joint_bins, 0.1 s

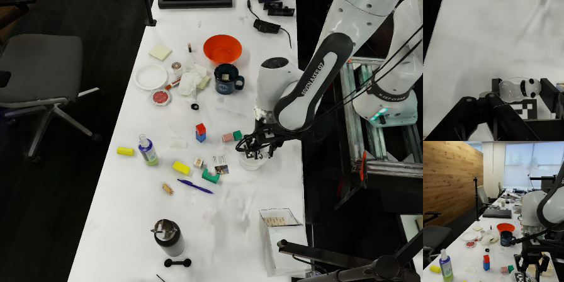R joints 16 19 13 -144 51 162 53, 388 239 142, -7 32 -95, 95 30 3, 51. Camera 520 697 1056, 5 -47 -88, -99 -11 1

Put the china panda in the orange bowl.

126 127 127 127 126 127 126 32
